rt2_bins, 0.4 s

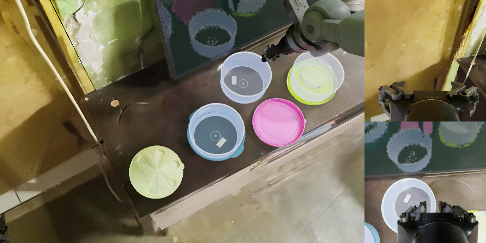R 543 -445 98, 35 6 -94, 0 -100 -7, 26. L 419 346 228, 78 -21 -58, -26 -97 0, 102. Camera 108 32 1093, 34 -17 -92, -44 -90 0

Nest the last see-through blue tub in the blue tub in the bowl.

0 129 129 102 128 128 128 189 128 128 128 128 128 128 0
